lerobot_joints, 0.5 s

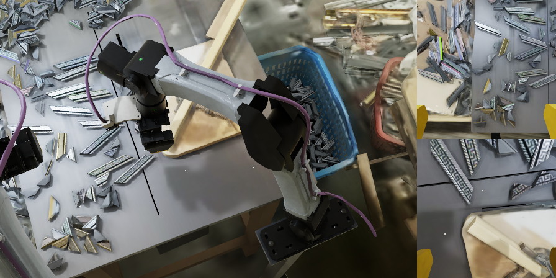R joints 34 112 97 -70 -3 -47, 318 -5 120, 3 8 -100, 99 -15 2, 93. L joints 12 76 98 -83 7 11, 272 266 318, 49 -2 -87, -3 -100 1, 93. Camera -148 68 1123, 35 -16 -92, -40 -91 0
{"right_j1.pos": 34.4, "right_j2.pos": 112.4, "right_j3.pos": 97.0, "right_j4.pos": -70.3, "right_j5.pos": -2.8, "right_j6.pos": -47.2, "right_grip.pos": 100, "left_j1.pos": 11.8, "left_j2.pos": 75.9, "left_j3.pos": 98.0, "left_j4.pos": -83.3, "left_j5.pos": 6.8, "left_j6.pos": 11.1, "left_grip.pos": 100}

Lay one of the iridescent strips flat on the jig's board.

{"right_j1.pos": 48.2, "right_j2.pos": 122.7, "right_j3.pos": 98.3, "right_j4.pos": -66.1, "right_j5.pos": -0.4, "right_j6.pos": -62.8, "right_grip.pos": 100, "left_j1.pos": 11.8, "left_j2.pos": 75.9, "left_j3.pos": 98.0, "left_j4.pos": -83.3, "left_j5.pos": 6.8, "left_j6.pos": 11.1, "left_grip.pos": 100}
